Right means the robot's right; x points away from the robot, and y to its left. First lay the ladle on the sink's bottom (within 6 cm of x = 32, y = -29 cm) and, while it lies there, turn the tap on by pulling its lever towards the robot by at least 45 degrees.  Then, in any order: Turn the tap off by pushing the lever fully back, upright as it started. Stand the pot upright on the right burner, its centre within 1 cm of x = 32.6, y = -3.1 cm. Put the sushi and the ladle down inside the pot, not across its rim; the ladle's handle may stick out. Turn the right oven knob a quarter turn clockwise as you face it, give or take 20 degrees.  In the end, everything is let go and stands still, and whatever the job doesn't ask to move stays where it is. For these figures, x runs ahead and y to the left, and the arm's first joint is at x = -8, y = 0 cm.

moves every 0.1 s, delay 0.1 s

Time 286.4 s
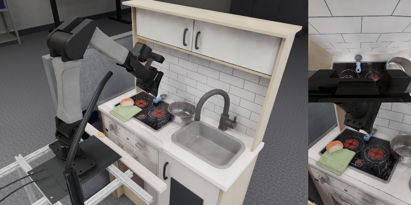C532 R501638485549571551571501430046

R502504507498503499500
R501504504498502499500
R502503501498503499500
R503502500499503499500
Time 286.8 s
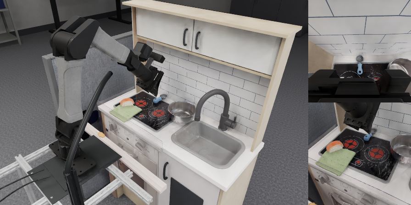C532 R501639487548572550572501430046

R503501500499503498500
R503501500499503498500
R503501500499503498500
R503501501
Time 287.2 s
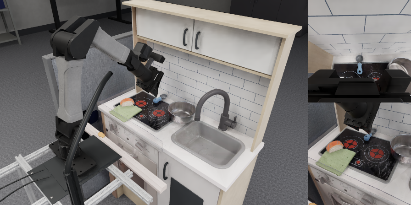C532 R501639487549572549571501429046

R502500501
R502499501
R501498502
R501498502
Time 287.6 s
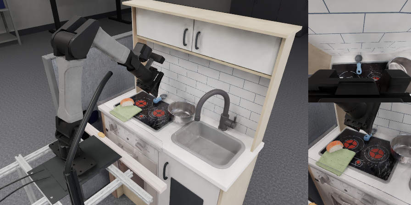C532 R501640486550573547570499428046

R501498502
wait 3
R507506510503497499500
R513511516504496498500
R514511518505495497500
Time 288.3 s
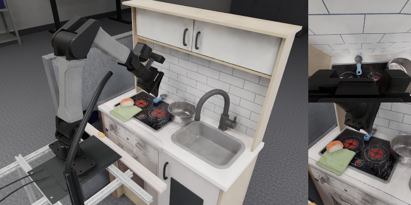C532 R502641488550572547569499428046

R512512515504496498500
R510508514503496499500
R510507513503496499500
R508504510503496499500
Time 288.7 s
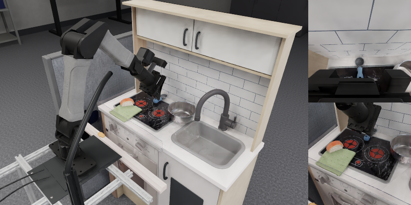C532 R504646491550572548570499429046

R505504507502496500500
R505505505501496500500
R505506505501497500500
R505508504501497500500
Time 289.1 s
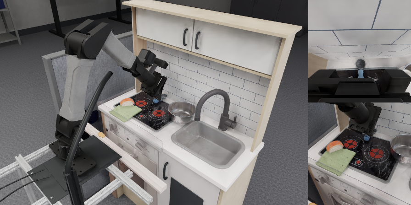C532 R505649493549572548571499429046

R505508503501497501500
R505506504501497501500
R505503504502497500500
R504500503502497500500
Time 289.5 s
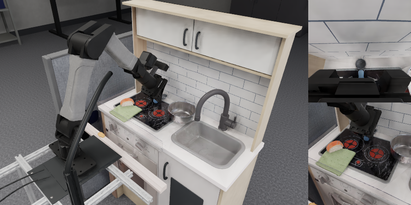C532 R505652493548573548571499429046

R504499502502497500500
R503499501502497500500
R503499501502497500500
R503499501502497500500
R503499501
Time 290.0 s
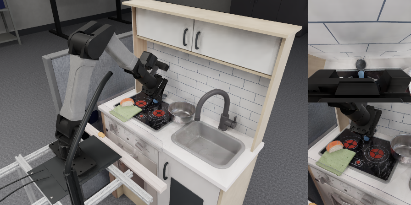C532 R506652494548573549571500430046

hold
hold
hold
R499502499
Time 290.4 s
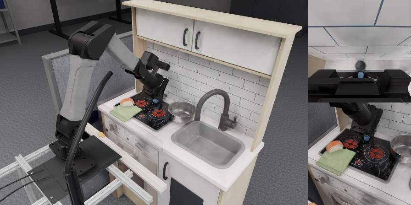C532 R506651494547572551573501431046

R499502499
R499502499
R499502498
R499502498
R499502499
R499502499
R499502498
R499501499
R499501499
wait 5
R500501498499501500460
R500501498499501500460
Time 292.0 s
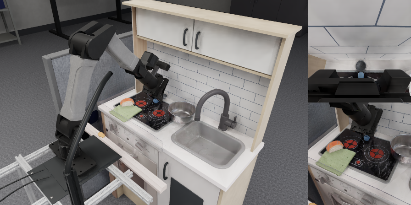C532 R506651494547572551573501432038

R500501499499500500468
R500501499499500500484
R500501499499500500484
R500501499499500500484
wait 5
R495477493503501496490
R490454488507501493490
R486439473510502491490
